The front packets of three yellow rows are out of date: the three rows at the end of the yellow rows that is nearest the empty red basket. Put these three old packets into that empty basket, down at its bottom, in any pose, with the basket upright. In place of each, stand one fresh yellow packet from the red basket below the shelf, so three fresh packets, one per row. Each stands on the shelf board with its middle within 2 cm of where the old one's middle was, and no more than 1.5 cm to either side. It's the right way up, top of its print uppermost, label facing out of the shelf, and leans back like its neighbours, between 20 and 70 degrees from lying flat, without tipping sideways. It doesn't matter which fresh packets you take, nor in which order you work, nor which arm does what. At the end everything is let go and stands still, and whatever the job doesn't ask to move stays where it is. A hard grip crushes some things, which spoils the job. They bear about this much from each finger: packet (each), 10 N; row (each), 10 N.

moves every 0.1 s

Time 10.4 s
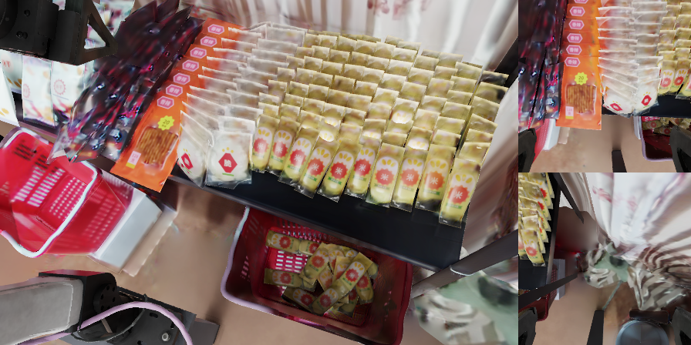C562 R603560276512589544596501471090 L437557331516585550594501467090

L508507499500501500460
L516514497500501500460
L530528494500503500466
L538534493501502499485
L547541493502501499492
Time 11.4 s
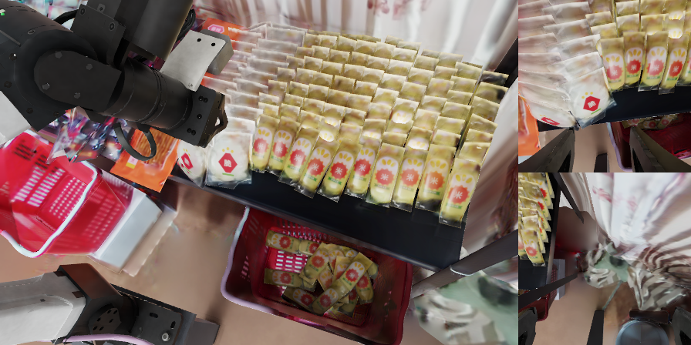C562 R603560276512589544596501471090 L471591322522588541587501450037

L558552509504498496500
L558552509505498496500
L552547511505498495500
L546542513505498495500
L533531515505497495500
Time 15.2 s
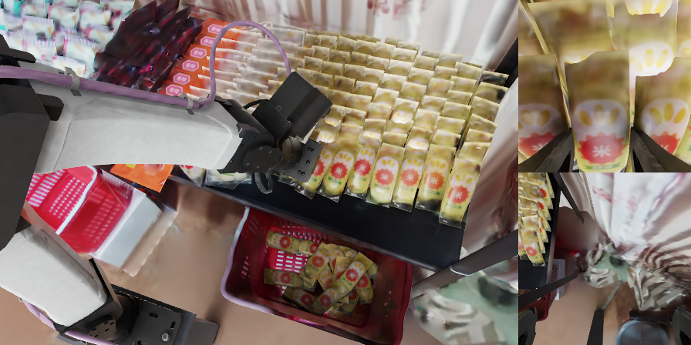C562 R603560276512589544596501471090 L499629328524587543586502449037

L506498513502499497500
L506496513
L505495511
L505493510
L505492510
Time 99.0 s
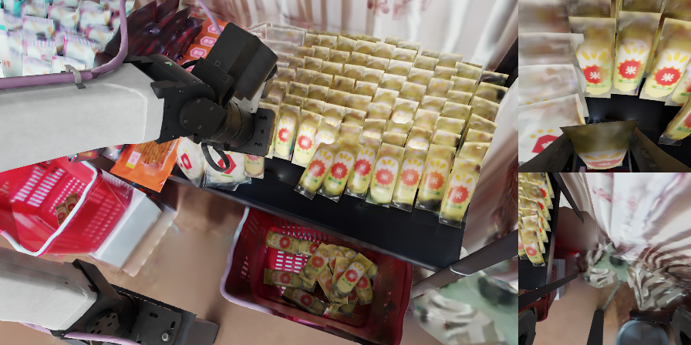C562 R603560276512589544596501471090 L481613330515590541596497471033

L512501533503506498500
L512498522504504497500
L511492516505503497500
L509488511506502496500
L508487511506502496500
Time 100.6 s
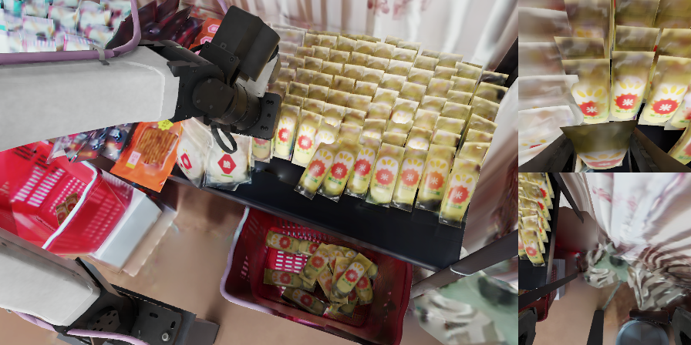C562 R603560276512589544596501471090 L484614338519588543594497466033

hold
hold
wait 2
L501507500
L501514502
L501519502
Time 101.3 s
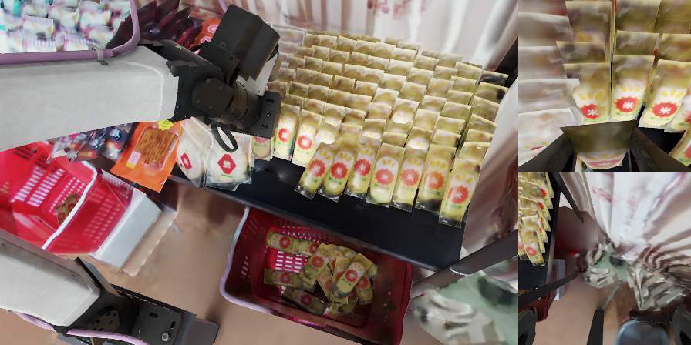C562 R603560276512589544596501471090 L484613338519588544594497467033

L500526500
L497531497497501502500
L496532496496501502500
L494527497497500502500
L493522499497500501500
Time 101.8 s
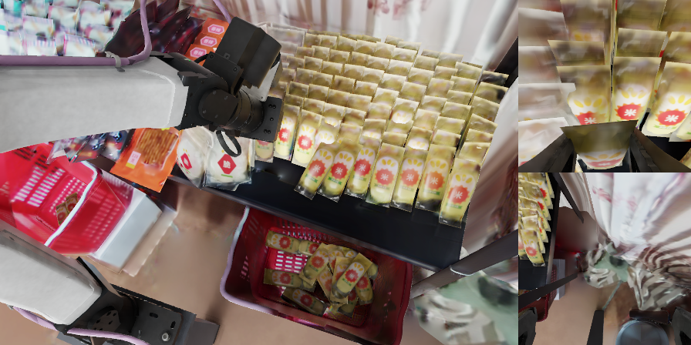C562 R603560276512589544596501471090 L485617340519587545594496467033

L491520499497501502500
L490519499497501502500
L492520496496502502500
L494520494496502502500
L496518493495502502500
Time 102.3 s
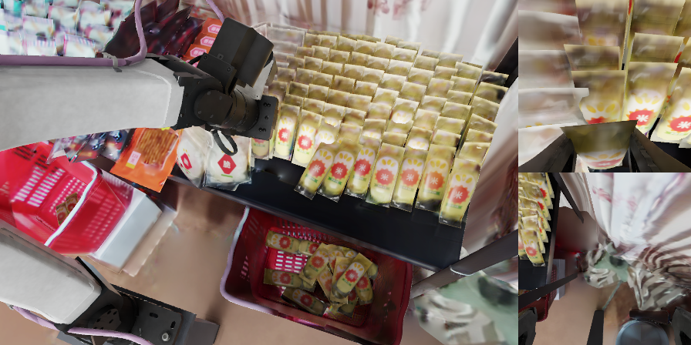C562 R603560276512589544596501471090 L483618341519586547595496468033

L497518493495502502500
L497518493495502502500
L497518493495502502500
L497515493496502502500
L498510495
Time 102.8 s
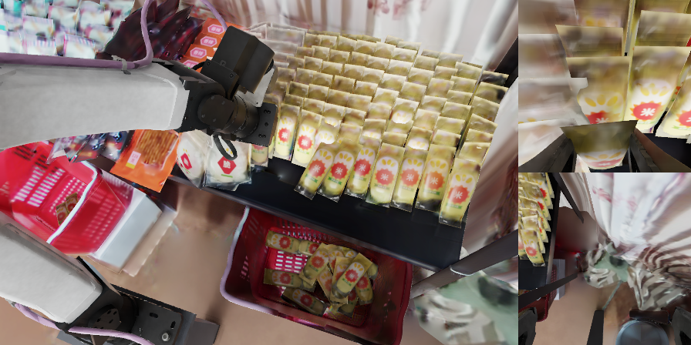C562 R603560276512589544596501471090 L482622340518588543594497467033

L500503498
hold
hold
L500500500500500500505
L499501500500499500505
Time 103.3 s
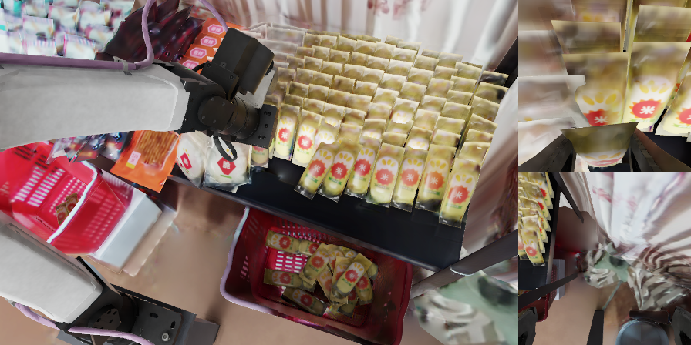C562 R603560276512589544596501471090 L482622340519588543594497466036

hold
hold
hold
hold
L498494496
L496488492
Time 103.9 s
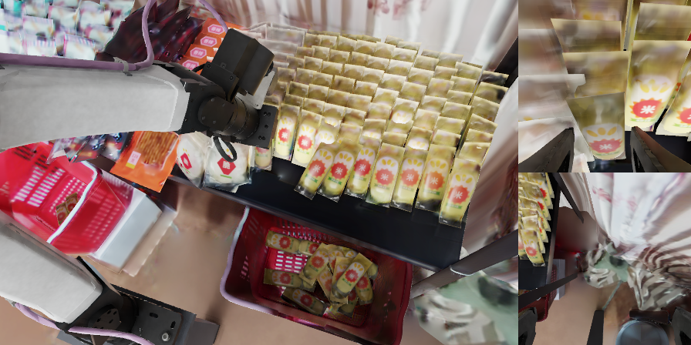C562 R603560276512589544596501471090 L482623339518589542594497466037

L493481484505504499500
L492472477511508498500
L494469476516511496500
L500469481519513495500
L504477492515510497500
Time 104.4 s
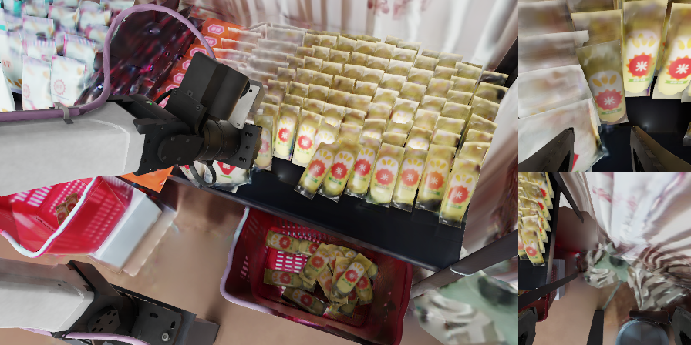C562 R603560276512589544596501471090 L477618330524584548591498459037

L506483500511507498500
L507486505507504499500
L506489504506503499500
L505490502504502499500
L504491502504501499500
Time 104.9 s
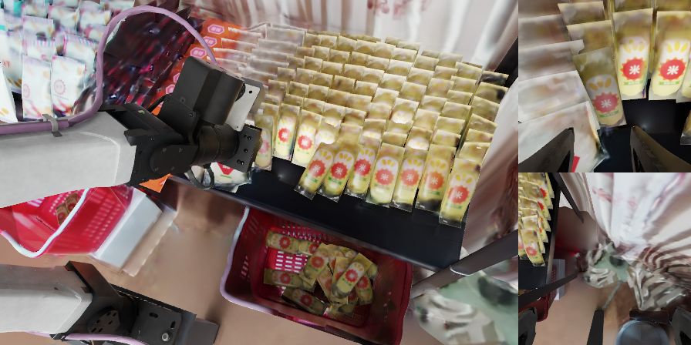C562 R603560276512589544596501471090 L478616330527581552589500454037

L503491501503501499500
L503493501503501499500
L502495501
hold
hold
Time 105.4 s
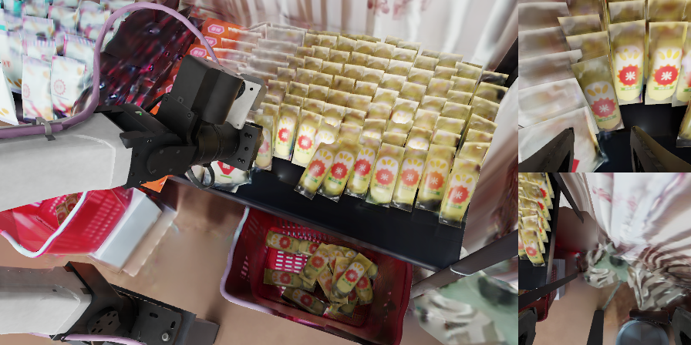C562 R603560276512589544596501471090 L478614330528579554589500453037

hold
L497501488
L495502477
L494513457500497501500
L494523445500494501500
L496539434499492501512
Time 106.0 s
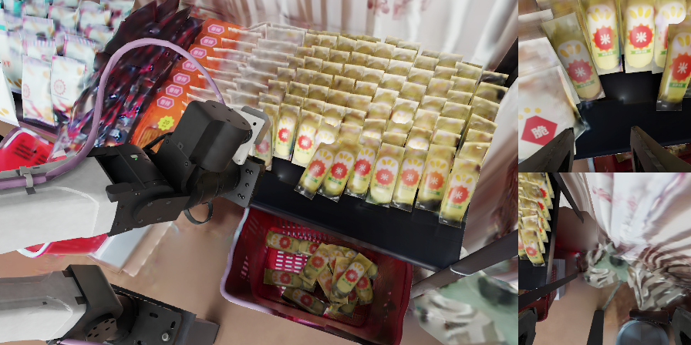C562 R603560276512589544596501471090 L479618314529579554586503449040

L497545433500489501512
L500548438502487499506
L502549444504485498500
L501554460505483496500
L501556473505482494500
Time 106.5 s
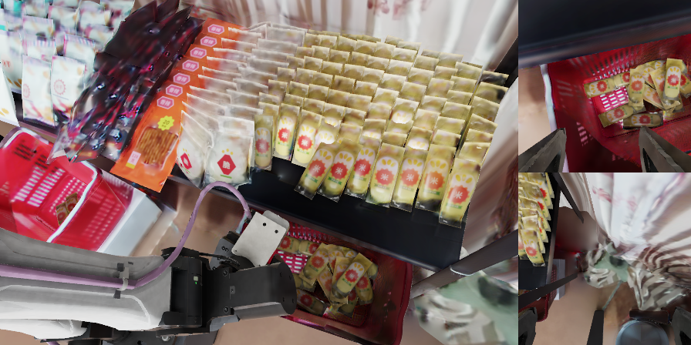C562 R603560276512589544596501471090 L481638287524581553584509447049

L502560495504482491500
L506563509503484489500
L518564518501489488500
L530563522499494488500
L547554518497500488500
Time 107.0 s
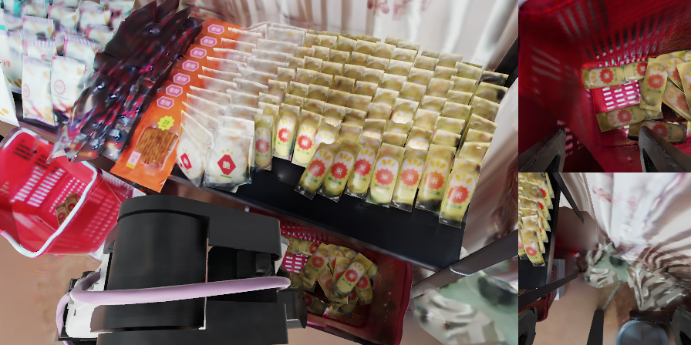C562 R603560276512589544596501471090 L481669288516580558591510461049

L554549511494506490500
L556543500492512495500
L552544493491515501500
L548544487490518507500
L543546484490519511500
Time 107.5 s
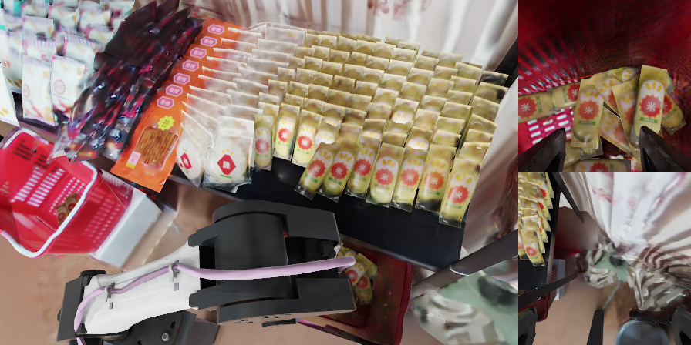C562 R603560276512589544596501471090 L507682290533580550586496449049

L535547483490518514500
L527549483491518516500
L512547487492514516500
L501544491493511515500
L487535494495507514500
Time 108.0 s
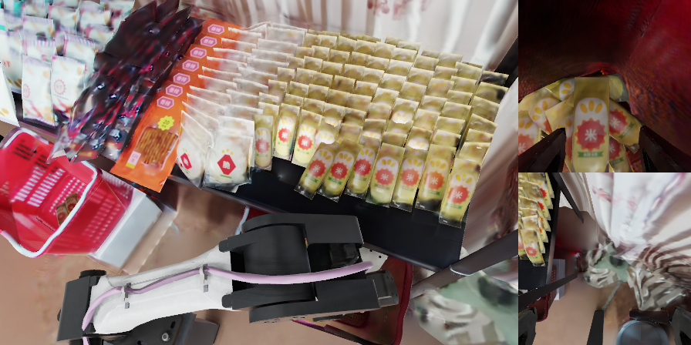C562 R603560276512589544596501471090 L528694286538585537574496433049

L481527495496504512500
L478520497497502510500
L481517498497501508500
L482516498497500507500
L483516499497500506500
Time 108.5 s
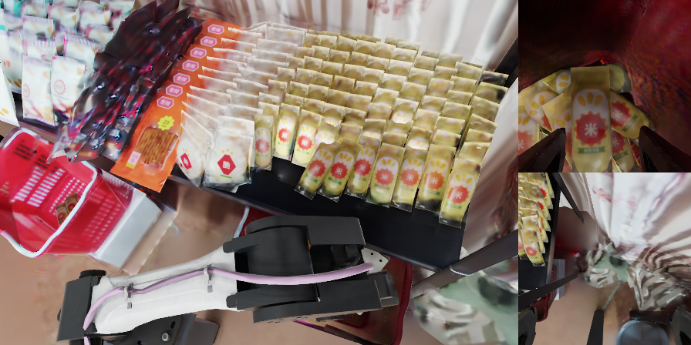C562 R603560276512589544596501471090 L527696285535587535572499431049

L485514500498500505500
L489509501499499504500
L496503501
hold
L503499500
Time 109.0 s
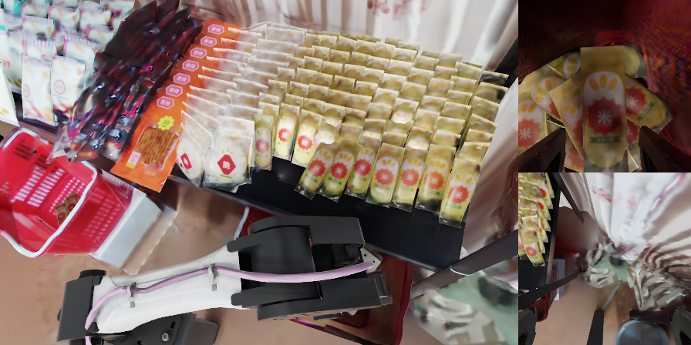C562 R603560276512589544596501471090 L523700285530589534573502431049

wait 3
L502501502
L504502504501500498500
L504503505
L503505506502499498500
L503506507
